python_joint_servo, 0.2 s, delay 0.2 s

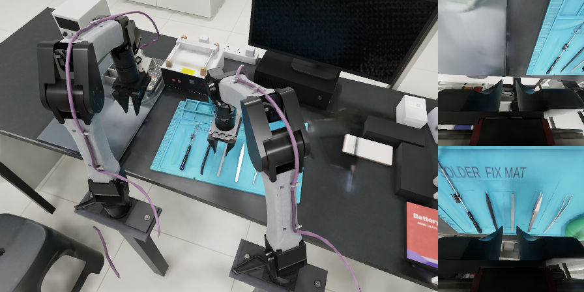R joints 41 117 87 -57 0 34, 266 28 49, 5 4 -100, 12 -99 -3, 32. L joints 17 101 81 -73 0 10, 262 316 122, -4 -1 -100, 12 -99 1, 32. Camera -199 -146 783, 53 21 -82, 36 -93 0
right.servo_j([0.713, 2.044, 1.525, -0.986, 0.005, 0.602])
right.gripper.move(0.032)
left.servo_j([0.297, 1.755, 1.422, -1.274, 0.003, 0.176])
left.gripper.move(0.032)

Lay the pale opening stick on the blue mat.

right.servo_j([0.713, 2.002, 1.523, -0.987, 0.006, 0.593])
